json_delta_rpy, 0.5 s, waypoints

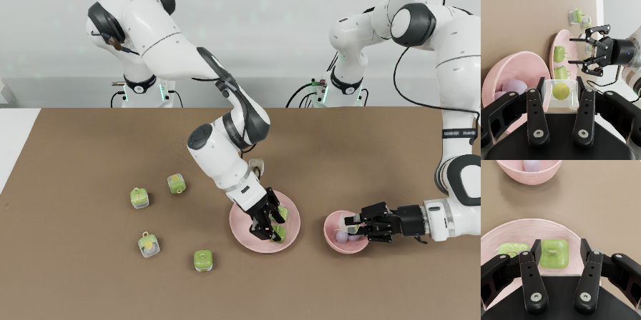R 672 65 65, 29 57 -77, 94 -31 12, 54. L 686 242 109, -10 -91 -41, -20 -39 90, 44. Camera 1042 -65 880, -59 3 -81, 3 100 2

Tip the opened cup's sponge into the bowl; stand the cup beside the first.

{"right": {"position": {"x": 5.2, "y": -37.8, "z": 40.5}, "rotation": {"roll": -2.8, "pitch": 1.6, "yaw": 3.7}, "grip": 0.78}, "left": {"position": {"x": -0.6, "y": -3.2, "z": 7.1}, "rotation": {"roll": 19.0, "pitch": 46.8, "yaw": 32.1}, "grip": 0.23}}
